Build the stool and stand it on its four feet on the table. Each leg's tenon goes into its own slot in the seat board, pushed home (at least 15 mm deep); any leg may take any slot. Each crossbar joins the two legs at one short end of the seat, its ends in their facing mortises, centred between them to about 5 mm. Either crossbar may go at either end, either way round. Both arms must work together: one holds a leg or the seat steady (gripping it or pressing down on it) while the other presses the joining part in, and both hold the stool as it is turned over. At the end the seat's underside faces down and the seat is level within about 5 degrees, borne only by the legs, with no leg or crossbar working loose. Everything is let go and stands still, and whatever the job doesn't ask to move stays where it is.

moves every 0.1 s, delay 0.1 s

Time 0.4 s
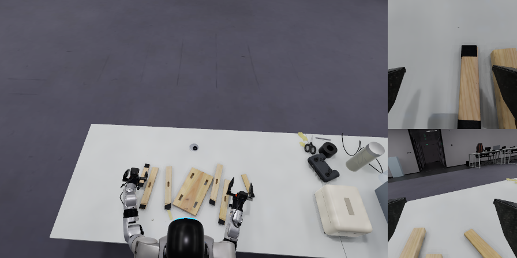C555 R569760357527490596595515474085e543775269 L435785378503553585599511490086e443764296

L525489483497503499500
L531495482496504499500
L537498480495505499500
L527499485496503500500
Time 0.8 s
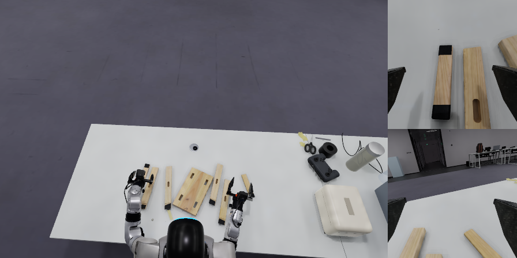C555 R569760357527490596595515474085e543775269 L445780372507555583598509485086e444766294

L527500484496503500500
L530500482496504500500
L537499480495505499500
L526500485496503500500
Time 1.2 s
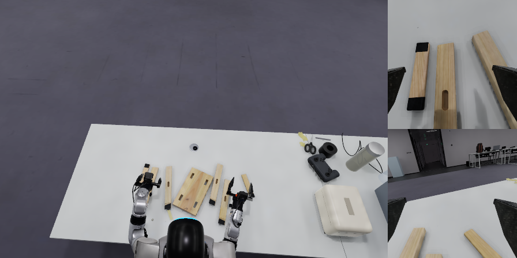C555 R569760357527490596595515474085e543775269 L456779367512558581598508480086e448768294

L526501484495503500500
L530500483496504500500
L537500481495506500500
L528500485496505500500
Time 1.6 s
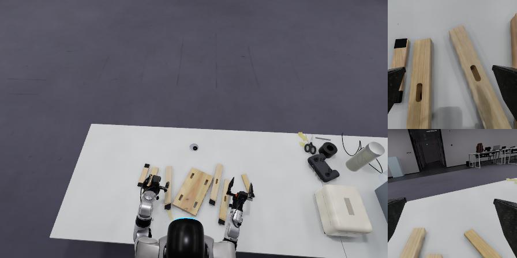C555 R569760357527490596595515474085e543775269 L465778362514561578597508476086e452769295

L537503481494508497500
L537503481494506497500
L541504479494506498500
L532504483495506499500
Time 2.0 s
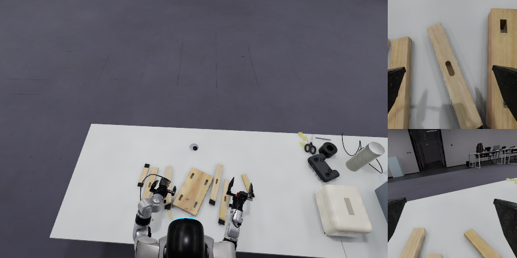C555 R569760357527490596595515474085e543775269 L476778357519564575595506471086e452768297

L531505483495506499500
L532506483495506500500e504499503
L539506481494507498500e503499504
L530506484495505499500
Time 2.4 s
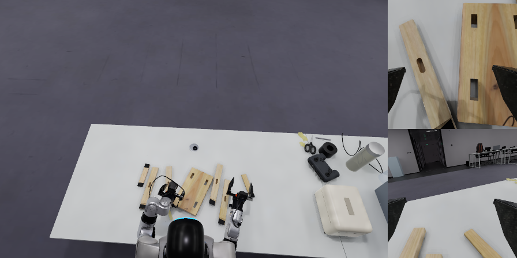C555 R569760357527490596595515474085e543775269 L487778352523566571593505465086e456769298

L528506485495504498500
L523505488496503499500
L521505489497503499500e499496505
L518504491497503500500e494494507
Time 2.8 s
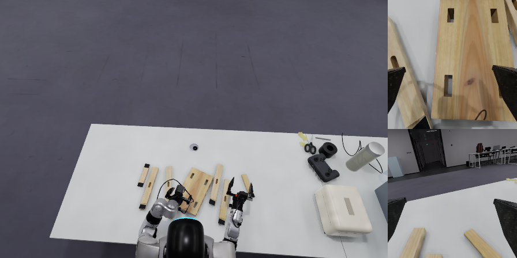C555 R569760357527490596595515474085e543775269 L497780347527569567592502460086e457769299

L515504492498502500500
L515502492498502498500
L510503494
L508503495498501500500e497496505
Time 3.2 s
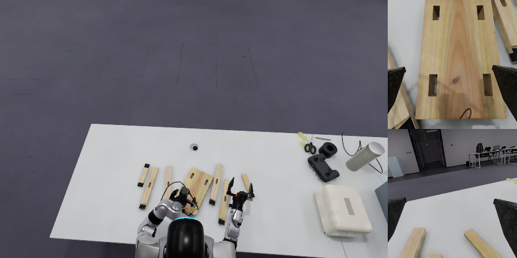C555 R569760357527490596595515474085e543775269 L501780345529570565591501458086e456767301

L509503495e496495506
L509503495498501500500
L509503494497501498500
L505501497
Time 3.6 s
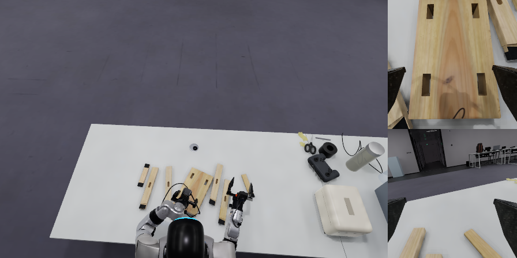C555 R569760357527490596595515474085e543775269 L503781344529571565591502458086e456766302

L502501499
hold
hold
L501513499497501501495
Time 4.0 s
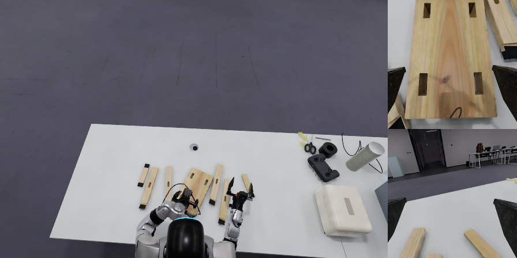C555 R569760357527490596595515474085e543775269 L503781344530571564590501457086e456766302

L501525499494501502495
L500532500493500504495
L500531500494500503500
L500526499496500502500
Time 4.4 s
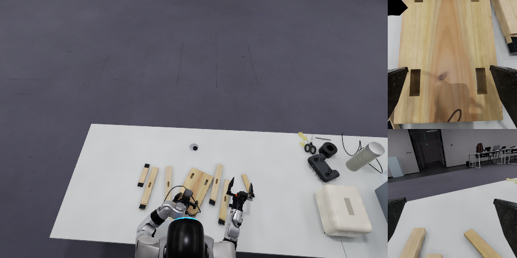C555 R569760357527490596595515474085e543775269 L504790343529576558590500456080e456767300

L499521499
L498515500
L499511500
L499508500
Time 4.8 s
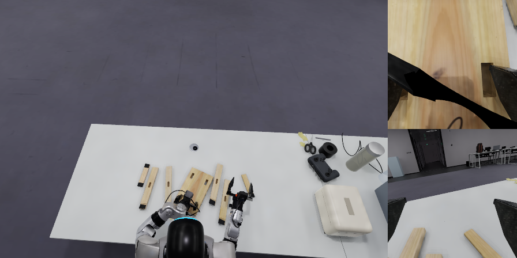C555 R569760357527490596595515474085e543775269 L505794344529577558590499456080e456768299

L498510499
L498509497498500501460
L497509496498500502460
L499509494497501501460
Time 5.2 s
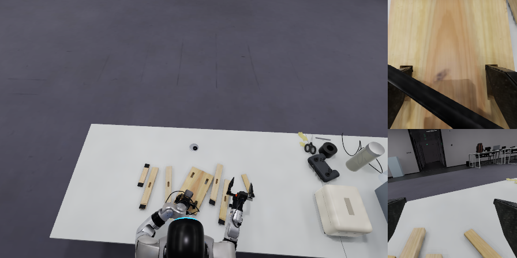C555 R569760357527490596595515474085e543775269 L504795345528575560590501457072e456768299

L499509494497501501460
L499509494497501501460
L499509494497501501490
L499509494496501501490
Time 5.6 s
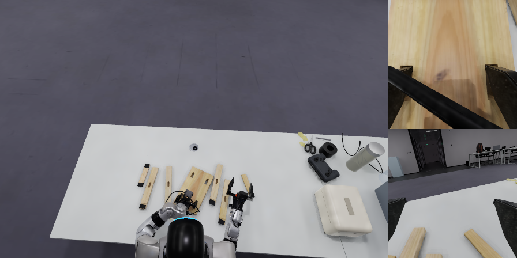C555 R569760357527490596595515474085e543775269 L504795345528575560590501457072e456768299

L499509494496501501490
L499509494496501501490
L497508502497493501490
L496508509497484501490
L494508516497477501490
L492508519497475500490
L491509519497475501490
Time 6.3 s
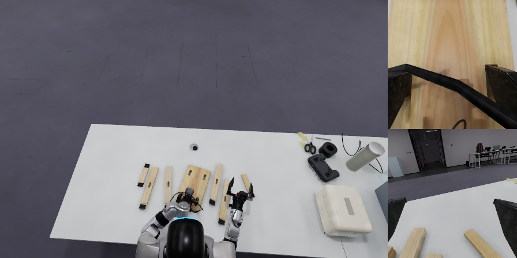C555 R569760357527490596595515474085e543775269 L505794350515575564597500476072e462769300

L490509519497475501490
R493507504493499501500 L491509513497481501490
R485513508485499502500 L491509508497486501490
R479516511480498502493 L494509502498493501514
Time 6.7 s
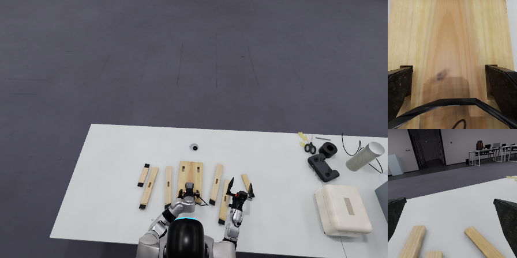C555 R568762358527494596595515474085e543775270 L504794356502576565600500497072e468768301

R477517511479498502493 L494509499498496501511
R478519510478498501492 L495509497498499501509
R478520509478498502500 L493509496497499502500e503504494
R478521509478498502494 L493494496501501502500e502504494
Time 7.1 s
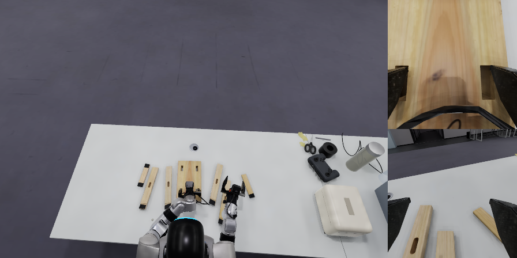C555 R560767362525518595595511472076e543775277 L504794357501575566600497501081e470768301

R478523508478498503500 L493480496505502503500
R484518504484498501500 L495480497505502503500
R487520503485498501500 L490484506504502500493
R487519504486498501500 L476491514502500500493
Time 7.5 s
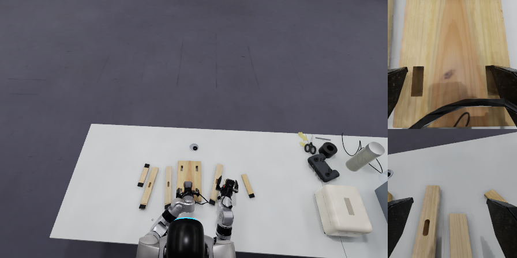C555 R554774364523540588596506472072e540774288 L500790356499573568600501501079e468769301

R485519507486498502500 L470491518502499499495
R485521506485499502500 L470494518501499499495
R485522506485499502500 L470496519501500498495
R486521505485499501500 L470498518501499499500
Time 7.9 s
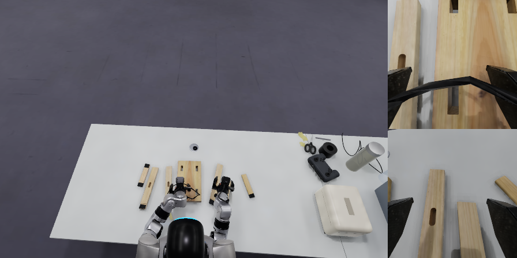C555 R548780367519555581596505474072e537772293 L488788363497572569600501503071e462767303

R492515503490499500500 L482499512e492497502
R493512503492499500500 L486501510e495498501
R493510504493499501500 L485501510
R492508504493499501500 L481502510
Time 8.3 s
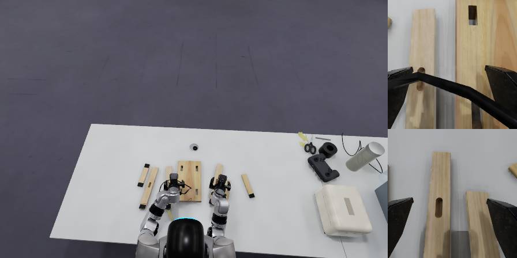C555 R546785368519563575596503474072e535770297 L483789366498572569600499503071e459766304

R493507503494499500500 L485501509501499501500
R494506503495499500500 L488500507
R494504503497499500500 L491500506
R494503503497499500500 L491499507
